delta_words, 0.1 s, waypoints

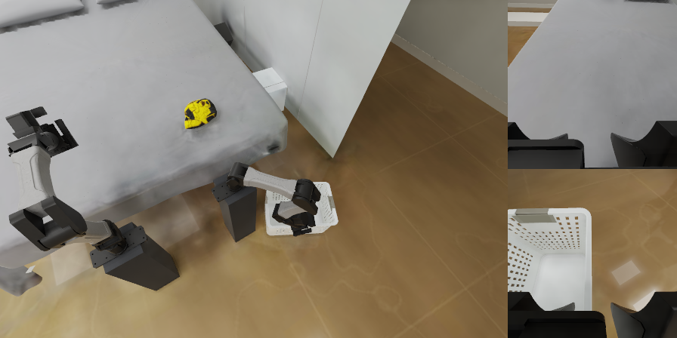R 260 1309 436, 69 72 4, 5 1 -100, 60. L -682 739 538, -41 65 65, 84 -1 54, 72. Camera 962, 1 85 53, 100 -1 0

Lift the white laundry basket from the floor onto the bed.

R right 4 down 7 away 4 ccw 1 close 2 L right 0
